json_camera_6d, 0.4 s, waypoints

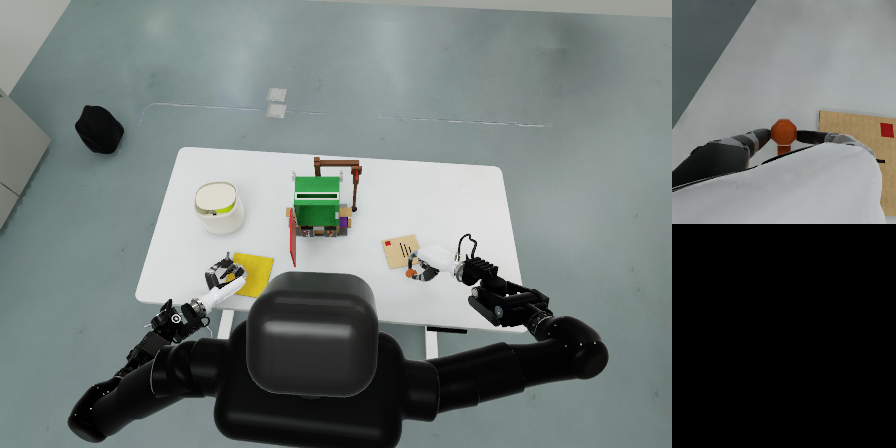R 222 143 1142, -61 52 61, -31 -85 42, 20, tips -25 136 200, -32 174 214, -39 127 163, -60 130 156, -82 134 150. L -329 122 1163, -27 -64 72, 89 11 44, 33, tips 28 112 189, 30 181 200, 37 127 148, 58 132 141, 79 136 135. Camera 1099, -1 -47 -88
{"right": {"position": [0.222, 0.143, 1.142], "rotation": [-0.734, -0.071, -0.675, -0.305, -0.854, 0.422], "gripper": 0.020, "thumb": [-0.025, 0.136, 0.200], "index": [-0.032, 0.174, 0.214], "middle": [-0.039, 0.127, 0.163], "ring": [-0.060, 0.130, 0.156], "little": [-0.082, 0.134, 0.150]}, "left": {"position": [-0.329, 0.122, 1.163], "rotation": [0.364, -0.759, -0.539, 0.890, 0.114, 0.441], "gripper": 0.033, "thumb": [0.028, 0.112, 0.189], "index": [0.030, 0.181, 0.200], "middle": [0.037, 0.127, 0.148], "ring": [0.058, 0.132, 0.141], "little": [0.079, 0.136, 0.135]}}

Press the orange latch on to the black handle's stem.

{"right": {"position": [0.185, 0.139, 1.134], "rotation": [-0.656, -0.189, -0.731, -0.243, -0.864, 0.441], "gripper": 0.002, "thumb": [-0.025, 0.136, 0.200], "index": [-0.032, 0.175, 0.214], "middle": [-0.039, 0.127, 0.163], "ring": [-0.060, 0.130, 0.156], "little": [-0.082, 0.134, 0.150]}, "left": {"position": [-0.310, 0.120, 1.147], "rotation": [0.546, -0.619, -0.564, 0.813, 0.231, 0.534], "gripper": 0.016, "thumb": [0.028, 0.112, 0.189], "index": [0.030, 0.181, 0.200], "middle": [0.037, 0.127, 0.148], "ring": [0.058, 0.132, 0.141], "little": [0.079, 0.136, 0.135]}}
